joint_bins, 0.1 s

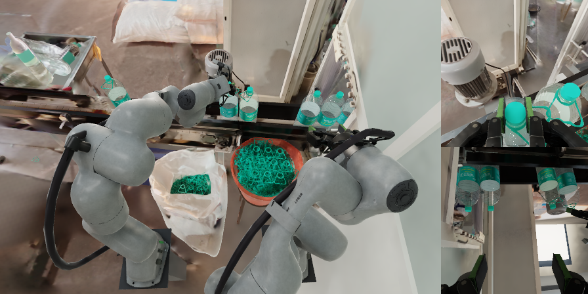R joints -48 -97 -2 -162 40 104 137, 247 -356 537, 83 4 -55, -2 100 3, 87. L joints -30 10 2 -126 21 195 -18, 622 -81 359, 71 -47 -52, -54 -84 2, 28. Camera -183 -24 1182, 50 -1 -86, -3 -100 -1

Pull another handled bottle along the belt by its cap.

128 128 128 128 128 128 128 254 136 127 122 128 134 127 124 0
